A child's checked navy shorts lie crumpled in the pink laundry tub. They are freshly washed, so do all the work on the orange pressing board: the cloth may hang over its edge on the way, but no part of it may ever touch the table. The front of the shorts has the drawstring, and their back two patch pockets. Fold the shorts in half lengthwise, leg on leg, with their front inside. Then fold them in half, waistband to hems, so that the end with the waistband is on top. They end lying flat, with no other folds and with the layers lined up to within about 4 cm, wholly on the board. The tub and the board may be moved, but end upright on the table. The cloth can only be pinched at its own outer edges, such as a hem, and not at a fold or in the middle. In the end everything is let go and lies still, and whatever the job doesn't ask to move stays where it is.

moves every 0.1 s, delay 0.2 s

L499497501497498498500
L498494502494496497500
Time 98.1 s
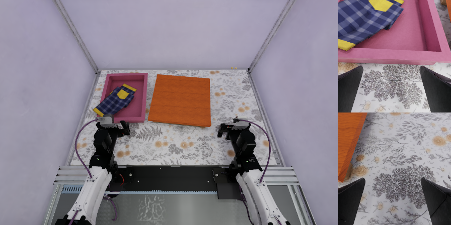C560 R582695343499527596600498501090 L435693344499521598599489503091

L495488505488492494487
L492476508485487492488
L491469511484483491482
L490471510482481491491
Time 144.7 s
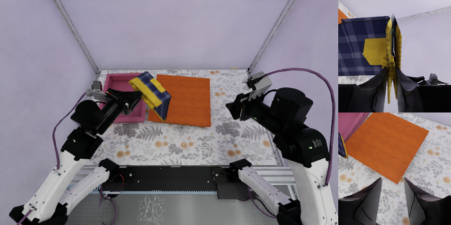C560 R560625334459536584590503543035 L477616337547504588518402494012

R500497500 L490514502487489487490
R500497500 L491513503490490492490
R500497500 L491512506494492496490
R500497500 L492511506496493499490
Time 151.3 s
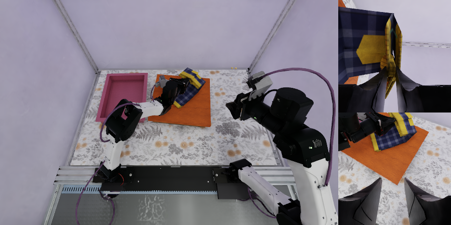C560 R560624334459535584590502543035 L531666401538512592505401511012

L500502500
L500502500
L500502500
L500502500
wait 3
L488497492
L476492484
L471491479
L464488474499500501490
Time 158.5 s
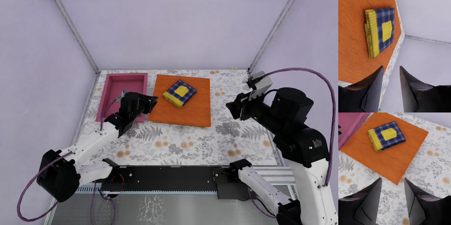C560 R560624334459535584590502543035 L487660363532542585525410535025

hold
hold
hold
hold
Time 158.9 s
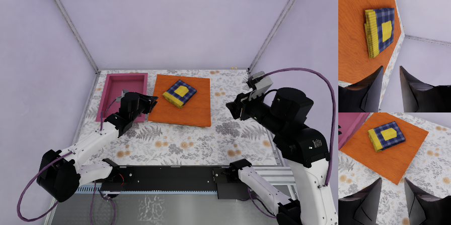C560 R560624334459535584590502543035 L487660363532542585525410535025

hold
hold
hold
hold
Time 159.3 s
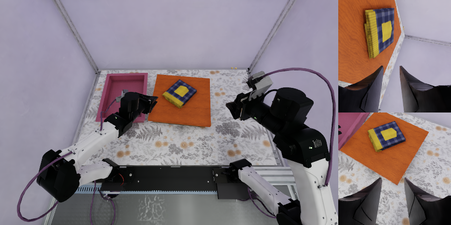C560 R560624334459535584590502543035 L487660363532542585525410535025

hold
hold
hold
hold
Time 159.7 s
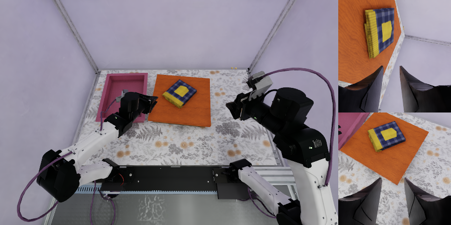C560 R560624334459535584590502543035 L487660363532542585525410535025

done
